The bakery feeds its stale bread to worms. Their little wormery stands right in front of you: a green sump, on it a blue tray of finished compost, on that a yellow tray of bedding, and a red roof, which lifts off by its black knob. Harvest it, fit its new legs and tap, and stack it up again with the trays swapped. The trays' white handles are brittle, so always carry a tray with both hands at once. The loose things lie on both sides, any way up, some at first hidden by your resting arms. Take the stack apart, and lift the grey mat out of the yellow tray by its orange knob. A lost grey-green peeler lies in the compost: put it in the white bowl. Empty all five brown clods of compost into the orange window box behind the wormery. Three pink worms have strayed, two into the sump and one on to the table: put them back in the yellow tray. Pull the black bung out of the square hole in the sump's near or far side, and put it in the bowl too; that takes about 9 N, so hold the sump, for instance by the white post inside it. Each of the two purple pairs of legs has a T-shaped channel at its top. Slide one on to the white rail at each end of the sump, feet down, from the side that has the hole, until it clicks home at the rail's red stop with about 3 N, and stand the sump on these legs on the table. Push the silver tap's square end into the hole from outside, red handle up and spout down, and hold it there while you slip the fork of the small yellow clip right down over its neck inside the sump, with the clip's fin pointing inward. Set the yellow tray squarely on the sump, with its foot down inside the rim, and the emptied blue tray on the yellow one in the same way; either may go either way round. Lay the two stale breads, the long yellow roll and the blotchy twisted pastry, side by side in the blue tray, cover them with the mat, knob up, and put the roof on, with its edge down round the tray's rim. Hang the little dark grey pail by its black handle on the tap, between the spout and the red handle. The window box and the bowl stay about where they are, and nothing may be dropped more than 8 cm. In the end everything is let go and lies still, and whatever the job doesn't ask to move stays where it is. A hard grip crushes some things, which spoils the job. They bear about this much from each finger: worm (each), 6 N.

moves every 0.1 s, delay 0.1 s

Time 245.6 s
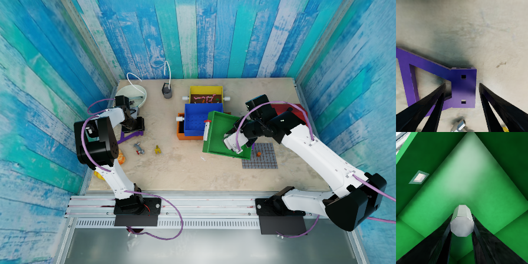C561 R534663336445580524448445565026 L422711374503596528599493511058

L500502499
hold
hold
L500500499500500501460
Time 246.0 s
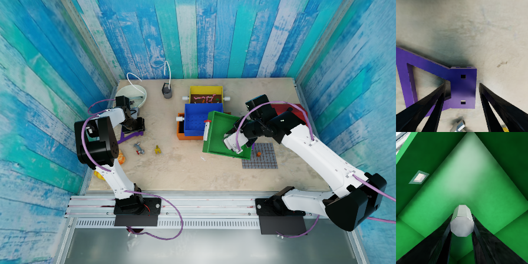C561 R534663336445580524448445565026 L422711374503596528599493512058

L500500499500500501460
L500500499500500501461
L500500499500500500462
L500500499500500500462
